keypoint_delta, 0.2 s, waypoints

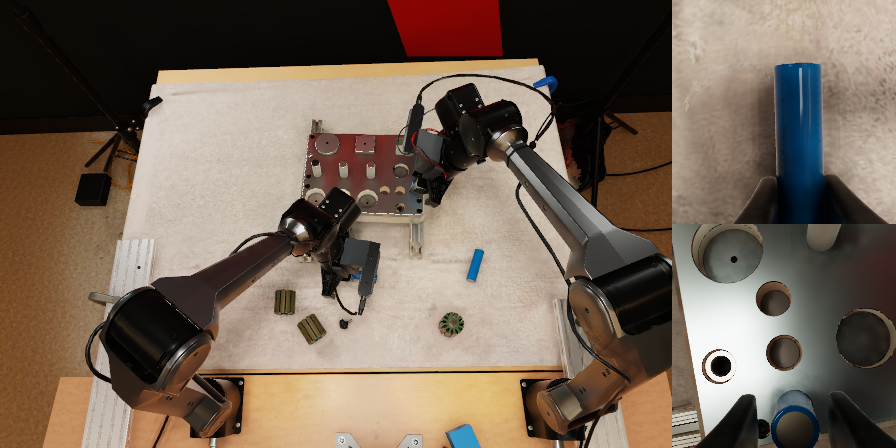R 106 760 390, -41 91 8, 23 1 97, 30. L -30 848 242, 26 96 -7, -23 -1 -97, 18. Camera 870, -6 92 38, 100 6 0

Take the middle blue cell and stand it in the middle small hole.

R511468487475487486477487517 L481463512551482514541481479
